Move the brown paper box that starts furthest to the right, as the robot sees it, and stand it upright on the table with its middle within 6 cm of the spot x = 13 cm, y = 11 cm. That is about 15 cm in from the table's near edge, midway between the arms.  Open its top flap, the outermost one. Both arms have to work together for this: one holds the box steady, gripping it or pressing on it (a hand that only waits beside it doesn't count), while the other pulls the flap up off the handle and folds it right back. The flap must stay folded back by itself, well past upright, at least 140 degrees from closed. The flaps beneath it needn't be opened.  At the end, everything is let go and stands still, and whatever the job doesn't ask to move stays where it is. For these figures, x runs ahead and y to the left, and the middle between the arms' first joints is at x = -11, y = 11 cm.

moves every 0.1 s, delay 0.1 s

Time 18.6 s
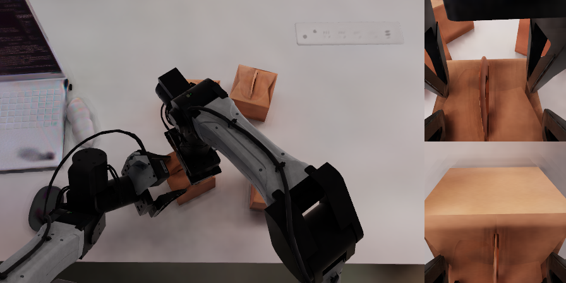C569 R485685307483598488549498413076 L480683302579543543547501412077

R507486502490500523500 L497509497497498502500
R508486502491500523500 L496509497497498503500
R508486502491500523500 L497509496497499502500
R508487502491499522500 L497508496497499502500
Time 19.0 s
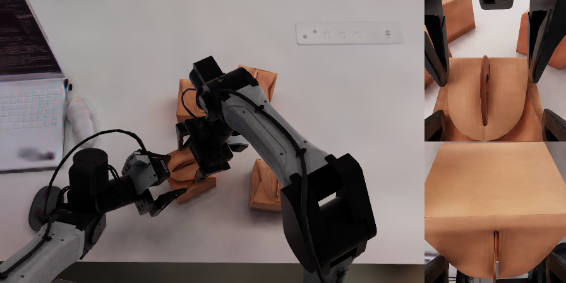C569 R486682307455585473548498412076 L480683303579544544548501412077

R509488502491499522500 L497508496497499502500
R510489503491499522500 L497508496497500502500
R510490503491499522500 L497507496497500502500
R511490504491499521500 L497507496497499501500
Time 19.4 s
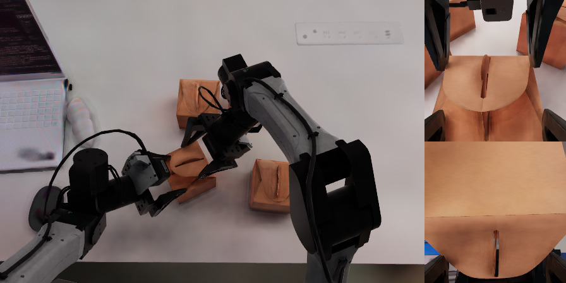C569 R487680308437570465548498412076 L480683303579544544548501412077

R511492504491499521500 L498507496497499501500
R512493505491499521500 L497507496497499501500
R510495504495499514500 L497507496497499501500
R508496503498499506500 L498507496497499501500
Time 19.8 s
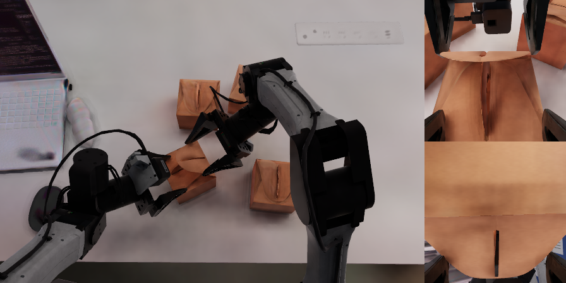C569 R489678309422546457548498412076 L480683303579544544548501412077

R506498502 L498507496497500501500
R506499502 L498507496497500501500
R506499502502499498516 L498507496497500501500
R506499502503499498516 L498507496497500501500
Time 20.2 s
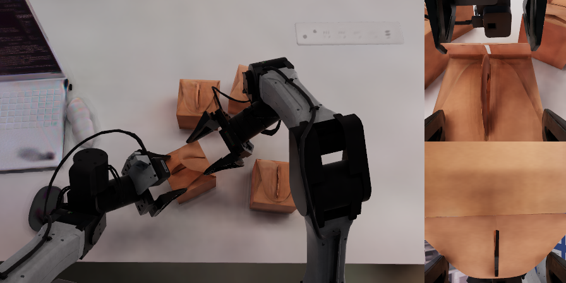C569 R490677309419539455548498412078 L480683303579544544548501412077

R504498501502499498511 L498507496497500501500
R496492499 L498507496497499501500
R492490497502499503500 L498507496497500501500
R492490497501499503500 L498507496497500501500
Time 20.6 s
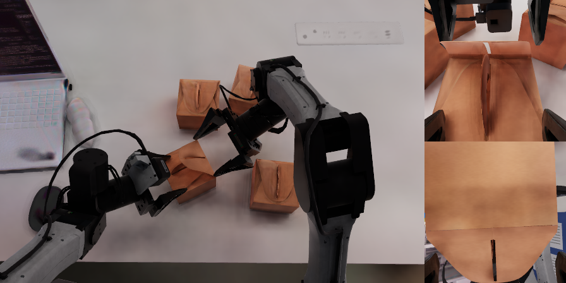C569 R494680311421544456547497412091 L480683303579544544548501412077

R488487494505499496500 L498507496497499501500
R485484493508500489500 L498507496497500501500
R480479491513501482500 L497507496497500501500
R478478490515501478500 L498507496497499501500
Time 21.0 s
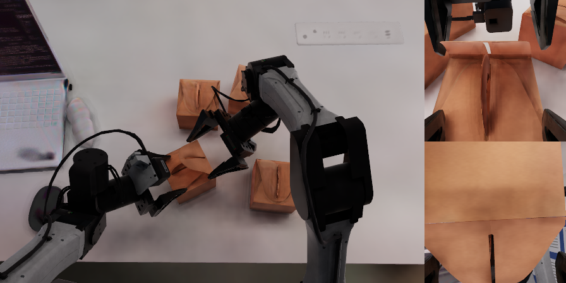C569 R490677308425549455550497413091 L480683303579544544548501412077

R479483493515503476500 L498507496497500501500
R482490496514504475500 L497507496497499501500
R488495502515505474494 L498507496497500501500
R491495507517505475494 L498507496497499501500
